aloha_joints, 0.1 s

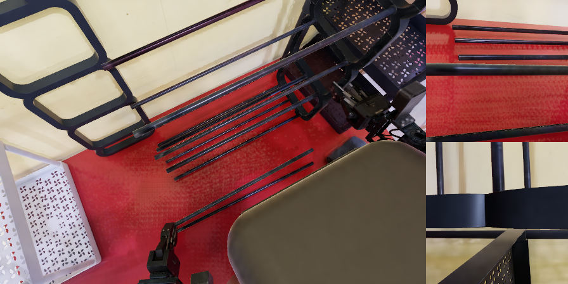R joints 68 -31 -24 -136 -39 -5 -7, 294 -376 255, 97 2 -25, 0 -100 -4, 23. L joints 61 52 -18 -130 -55 17 7, 178 191 94, 73 -41 -55, -59 2 -80, 12. Camera 156 67 848, 25 -13 -96, -46 -89 0
[1.061, 0.914, -0.310, -2.268, -0.963, 0.300, 0.117, 0.11, 1.194, -0.541, -0.417, -2.374, -0.688, -0.094, -0.116, 0.22]

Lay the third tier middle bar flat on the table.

[1.053, 0.920, -0.309, -2.280, -0.884, 0.309, -0.016, 0.00, 1.194, -0.541, -0.417, -2.374, -0.688, -0.094, -0.116, 0.00]
